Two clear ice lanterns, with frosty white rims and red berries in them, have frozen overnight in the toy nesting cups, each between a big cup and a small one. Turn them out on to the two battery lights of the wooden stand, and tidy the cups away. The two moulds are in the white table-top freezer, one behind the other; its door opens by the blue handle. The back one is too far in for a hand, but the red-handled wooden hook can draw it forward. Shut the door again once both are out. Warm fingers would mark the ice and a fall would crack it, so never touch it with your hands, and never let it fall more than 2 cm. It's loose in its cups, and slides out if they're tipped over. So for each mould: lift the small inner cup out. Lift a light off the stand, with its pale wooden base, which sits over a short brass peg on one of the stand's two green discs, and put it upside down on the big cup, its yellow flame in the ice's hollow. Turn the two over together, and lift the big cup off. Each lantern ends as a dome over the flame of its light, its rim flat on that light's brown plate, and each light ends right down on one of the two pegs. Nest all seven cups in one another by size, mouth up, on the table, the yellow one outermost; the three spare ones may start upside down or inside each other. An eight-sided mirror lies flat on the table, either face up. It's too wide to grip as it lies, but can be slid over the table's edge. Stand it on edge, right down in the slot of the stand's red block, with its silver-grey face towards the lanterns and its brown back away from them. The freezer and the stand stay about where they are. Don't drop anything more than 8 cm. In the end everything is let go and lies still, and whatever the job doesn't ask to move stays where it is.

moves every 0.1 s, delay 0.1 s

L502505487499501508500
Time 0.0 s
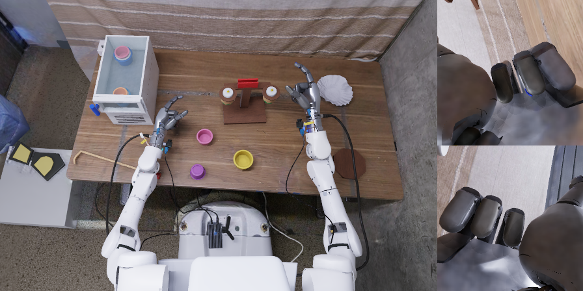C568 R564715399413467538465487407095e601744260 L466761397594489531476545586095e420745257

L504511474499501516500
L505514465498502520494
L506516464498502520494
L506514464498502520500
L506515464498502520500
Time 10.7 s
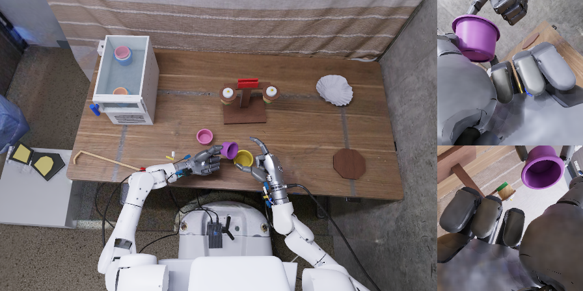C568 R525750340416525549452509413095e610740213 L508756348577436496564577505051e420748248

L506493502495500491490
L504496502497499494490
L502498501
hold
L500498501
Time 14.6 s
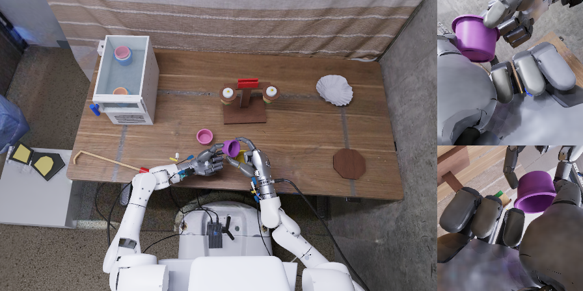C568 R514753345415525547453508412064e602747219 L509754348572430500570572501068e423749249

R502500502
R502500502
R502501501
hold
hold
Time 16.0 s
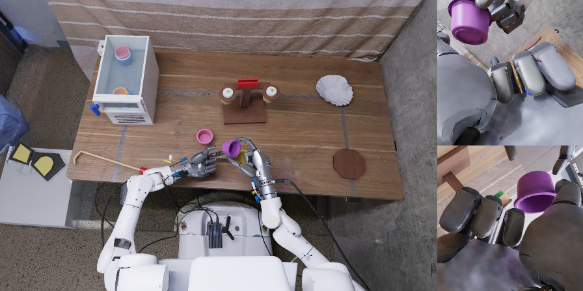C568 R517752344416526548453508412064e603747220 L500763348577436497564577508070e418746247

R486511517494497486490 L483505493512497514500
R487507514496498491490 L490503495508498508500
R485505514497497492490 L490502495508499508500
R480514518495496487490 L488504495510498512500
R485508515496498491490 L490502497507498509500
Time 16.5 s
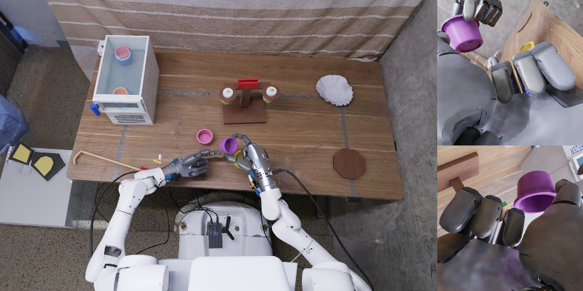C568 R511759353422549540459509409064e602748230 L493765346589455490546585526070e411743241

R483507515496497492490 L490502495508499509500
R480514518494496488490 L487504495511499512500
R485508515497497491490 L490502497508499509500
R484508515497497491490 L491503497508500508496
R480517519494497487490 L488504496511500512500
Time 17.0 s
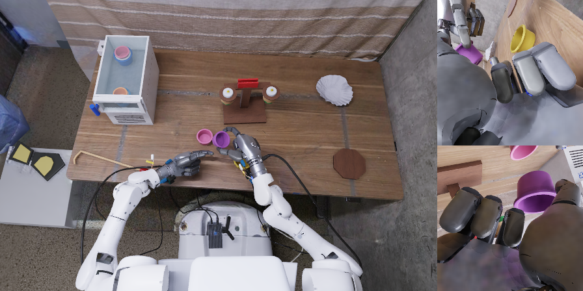C568 R504766360431565531465507407064e598750246 L488767344595472486531586540070e407740236

R484509515496498491490 L491502497508500508500
R483508515496497491490 L491501497508501508500
R481516518494496487490 L488504496511502512500
R484508514496497491490 L491502497508501508500
R483509515496497491490 L492502497508501508500
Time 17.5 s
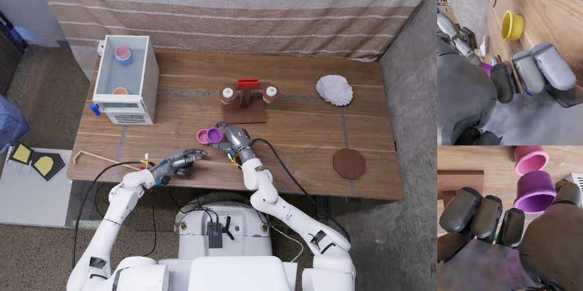C568 R497770368441577523470505405064e592748261 L483769344598488482519583552069e403736233

R481517519494497487490 L489504496511501512500
R485510515496498491490 L491501498508501509500
R485509516497497490490 L491502497508502508500
R482518519494496486490 L488503498511502512500
R486510515496497490490 L491502498507502508500
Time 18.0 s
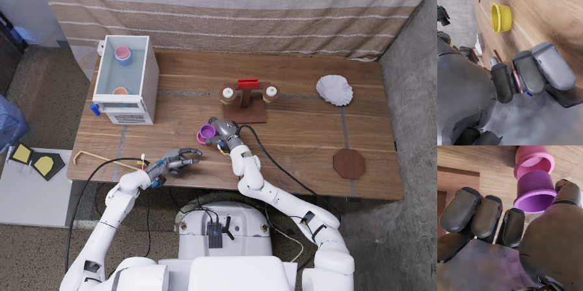C568 R489778376456589511475500403064e585744276 L478771343597510480506575566069e400733231

R496502508500499496490 L492501498507503509500
R501502501 L489504498510504512500
L486503498512505514495
L485504498512505515495
L485504499512505515500
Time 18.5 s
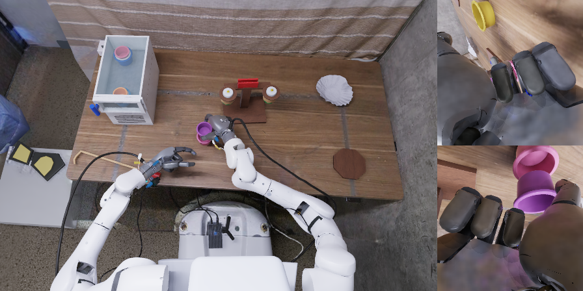C568 R488779378459591511476501403064e581741282 L472773342590536477496560580064e395727230

L486503498512505514500
L486503498511505515500
L486504498510506515500
L487503499510507516500
L486503499510507516500
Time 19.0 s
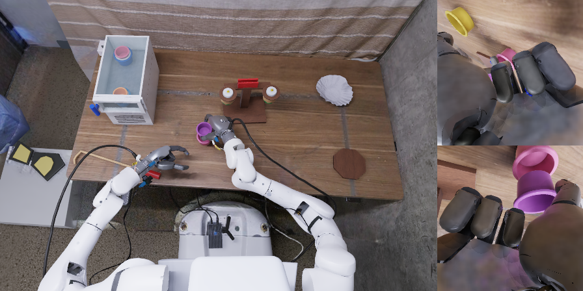C568 R488779378459591511476501403064e581741282 L466776341577560478491544590064e391721230

L487502499510507515500
L487503499510507515500
L487503499509507516500
L487503498509507516500
L487502499508507516495
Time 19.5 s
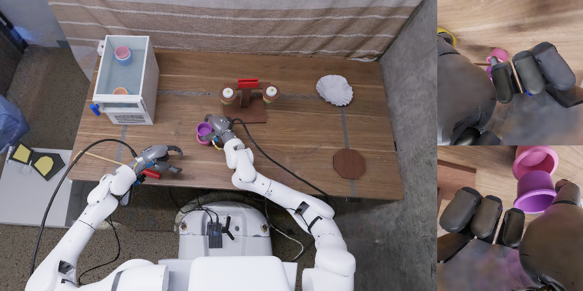C568 R488779378459591511476501403064e581741282 L459778341554582483493525597064e387714231

L487503498507507517495
L487502499507507517500e498495499
L488502499506507517500e500500497
L489502500506507516500
L489501500507507516500
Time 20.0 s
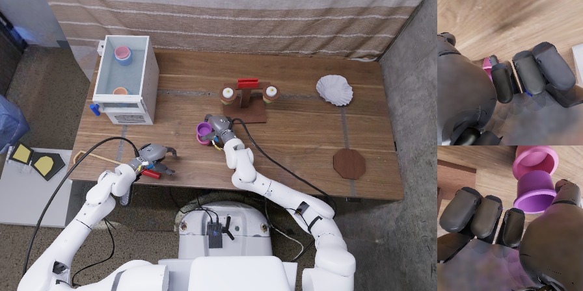C568 R488779378459591511476501403064e581741282 L451780341522597490501510600058e386709231

L487503499506507517500e499497498
L488503498505507517500e501501497
L489502499505506517500
L489501499505506517500
L489503497504506518500e500500500
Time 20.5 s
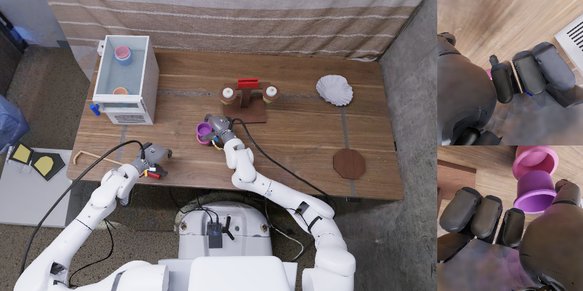C568 R488779378459591511476501403064e581741282 L444782341493600499510502599058e385707231

L489504497503506518500e502505499
L491502498503505517500
L490501499504505517500
L490503498504506518500e501504502
L489505496502505518500e503510500
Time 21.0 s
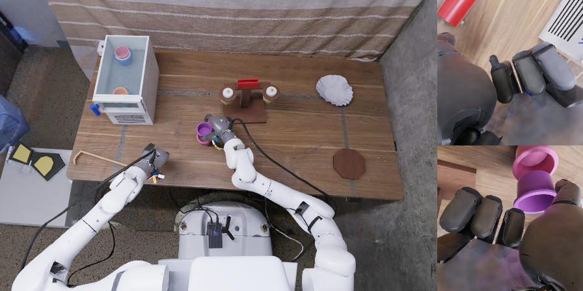C568 R488779378459591511476501403064e581741282 L437784340460591508519500598058e385707233

L492504496502504517500
L491502498503504518500
L492504497502504517500e504512504
L494504497501503514500e506518499
L497503498501502510500
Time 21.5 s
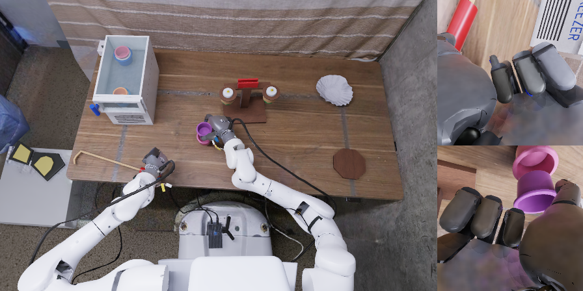C568 R488779378459591511476501403064e581741282 L430787338434574515525503597058e386711234

L499500500501501505500
L498501499501501505500
L495500499501502508500e505511498
L495501498501502510500e506513498
L496502499501501509500
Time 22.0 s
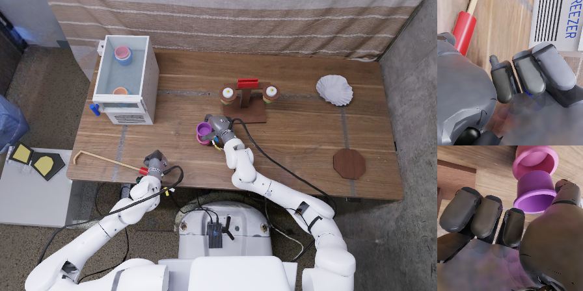C568 R488779378459591511476501403064e581741282 L428788338425563518527505596058e388715234

L499501500501501505500
hold
hold
L501498501
L501498501
hold
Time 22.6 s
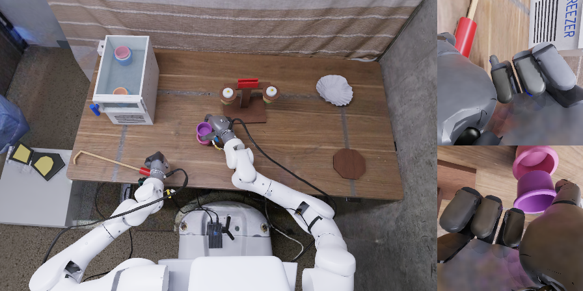C568 R488779378459591511476501403064e581741281 L428788337423561519528505596058e388717234

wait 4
R500508498499500501490
R500515496
R501514496
R500511499
R500509501
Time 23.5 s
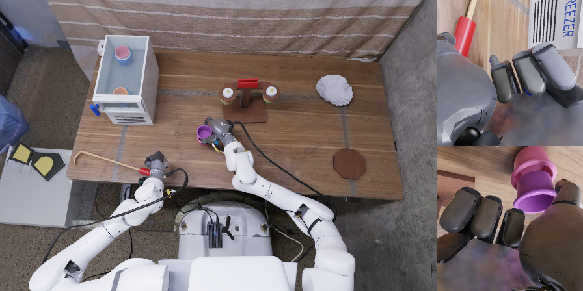C568 R488784376459591510476500403064e581742280 L428788338423561519528505596058e388717234

R500510500
R499506500
R499505501
R499505501
R499507501
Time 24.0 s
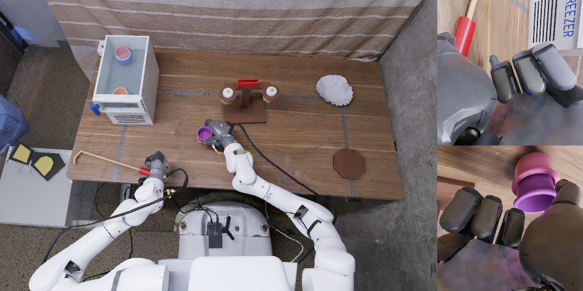C568 R488788376459591510476500403064e580743279 L428788338423561519528505596058e388717234

R499507501
R499505501
R499502501500501500520
R499500500500500501520
R499499500500500501512
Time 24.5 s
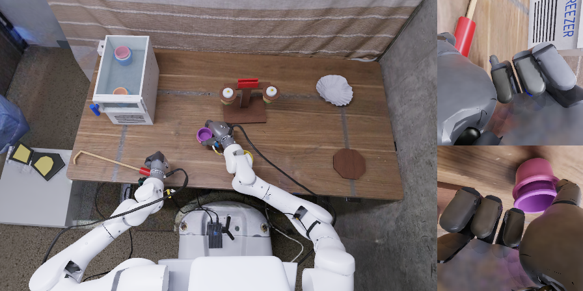C568 R488790376459590510476500403077e580744278 L428788338423561519528505596058e388717234

hold
hold
hold
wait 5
R502486500 L496505500499500500496
R504473499 L492510500
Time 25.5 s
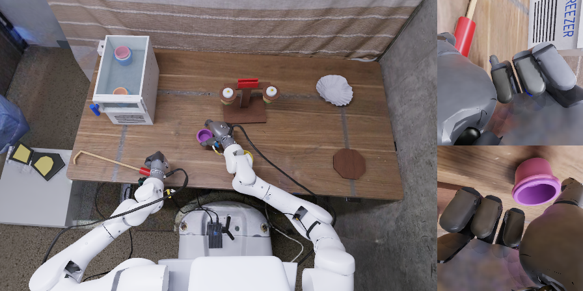C568 R488789376458590509476499403078e582743278 L428788338423561519528505596056e388717234

R518475501 L490513500
R530488499500501500500 L491513499
R535497499 L493511499e503506494
R534499497499501500495 L494511498e504507493
R535500497499501500495 L495511498
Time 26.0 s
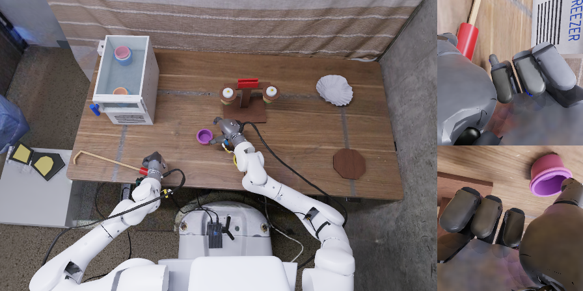C568 R500782375458590510475499403078e591741276 L424792338423561519528505596054e389717233

R538502498 L495510498
R524501499 L497507498
R525501499499501500500 L498508498
R529501497 L499508498
R540502499499501499500 L498509498
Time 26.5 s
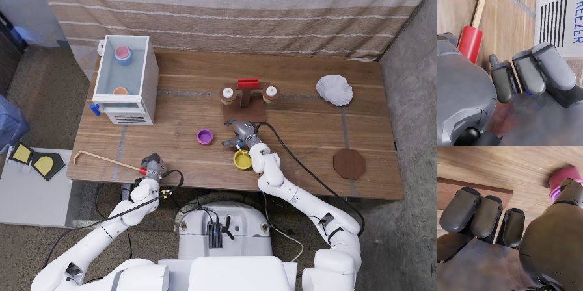C568 R515783373458591508474497404076e601740270 L422795338423561519528505596054e389718231

R525500500 L499506499
R524500499500501500495 L499506499
R529501497499501501495 L499506500
R541503498 L498508500
R526500500 L499506499
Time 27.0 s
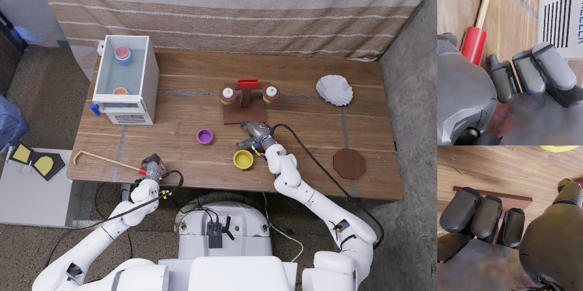C568 R531784372458591508472495404070e612735263 L422797338423561519528506596054e390719231

R525500499499501499500 L500505499500499499493
R530501497 L500505499500499499493
R540502499 L500506499
R526501500500501500500 L500505499
R526502500499502500495 L500503500
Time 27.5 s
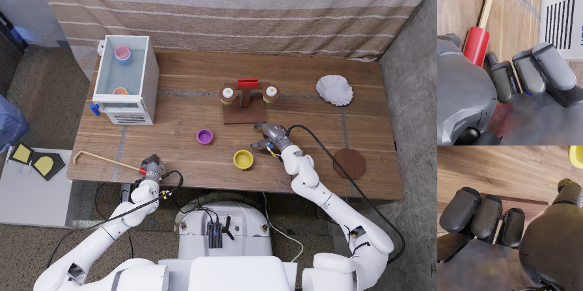C568 R544784371458590506471493404069e620730257 L422799338423561518527505596047e390720231

R531502498499501500495 L500502500
R542503499 L500502499
R527502500500501499500 L501502499
R527502499499502499500 L500502499499500500493
R531502497 L500502499499500500493
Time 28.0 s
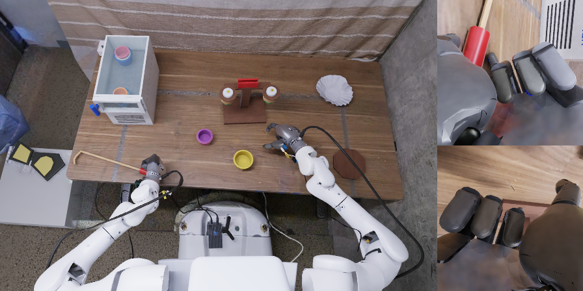C568 R556784370457590505470492405065e625725253 L422799338423562518527505596043e390720231

R542503499499502499500 L500500500500500500487
R527502500 L500500500500500500487
R527502500499501499495 L500500500500500500487
R531502497499500500495 L500500500500500500487
R542503499 L500500500500500500487
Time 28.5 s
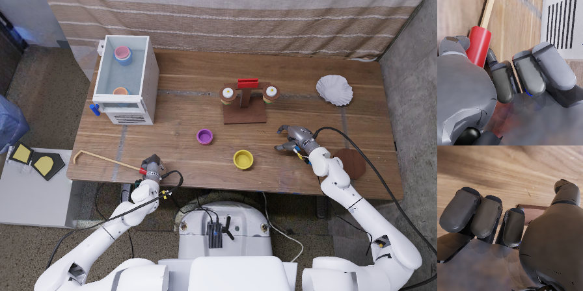C568 R571785368457590504469490405060e629719249 L422799338423561518527506596026e390720231

R528502499499501499500 L500500500500500500493
R527502499 L500500500500500500493
R532502498499501500500e504494491 L500500500500500500493
R542503498e503495489
R527502499
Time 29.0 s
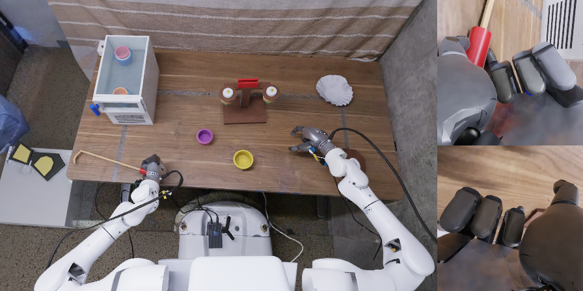C568 R587786367458591504468489406060e633713245 L422799338423562518527506596026e390720231

R527502499499502499495
R532502497498501500495
R541503497
R527502499499502499500e498505494
R527502499e497509493
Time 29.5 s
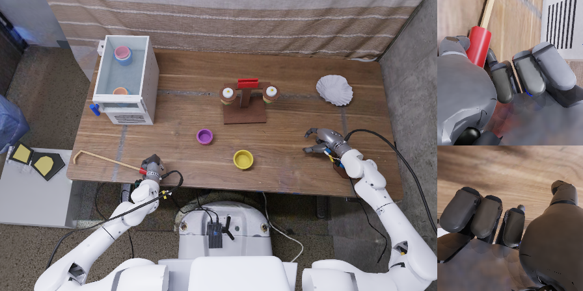C568 R600787366458591502466487407054e634711243 L422799338423562518527506596026e390720231

R531501498
R543501499499502499500
R528502498
R527501499e498505500
R531500499499501500500e497507501
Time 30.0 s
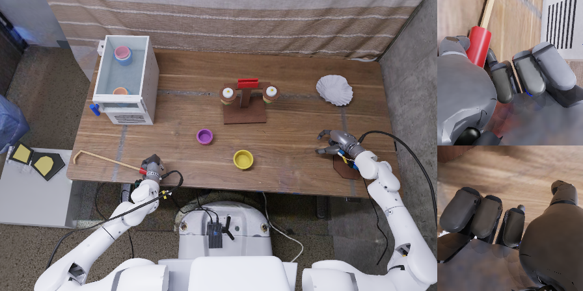C568 R613788364458591501466486407054e633712242 L422799338423562518527506596026e390720231

R541501499
R527498502
R526500500499501500500
R530502498
R540503498499502500500
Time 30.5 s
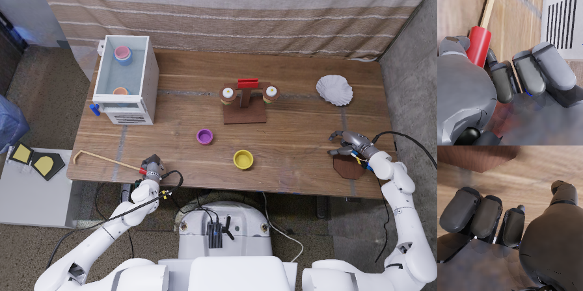C568 R628788363458591500465484408054e632714245 L422799338423562518527506596026e390720231

R526502499
R525502499499502500500
R530502498e494506516
R537503498498502500500e493506522
R526501500
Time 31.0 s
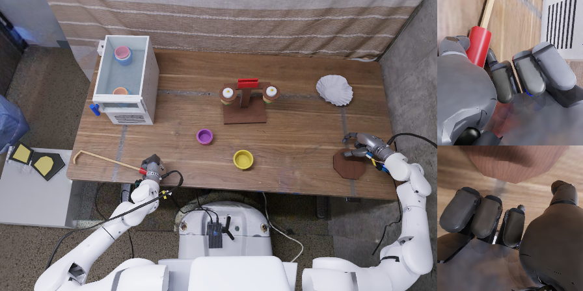C568 R644789362458591499462482409054e630715252 L422799338423562518527506596026e390720231

R521499501
R519501499
R519501499
R516500500
R512500500
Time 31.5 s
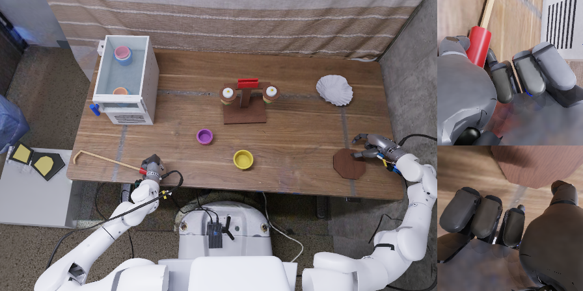C568 R652790361458591500462482409054e628714261 L422799338423562518527506596026e390720231

R510501500499501500500
R509501500
R508500500
R509499500
R509500500
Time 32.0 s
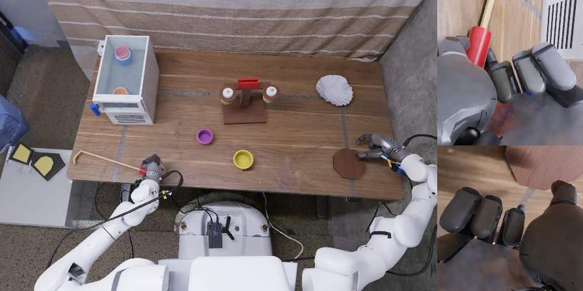C568 R655790361458591499461482410054e626712269 L422799338423562518527506596026e390720231

R506501500
R502502499
R502502498
R502500499
R502499500
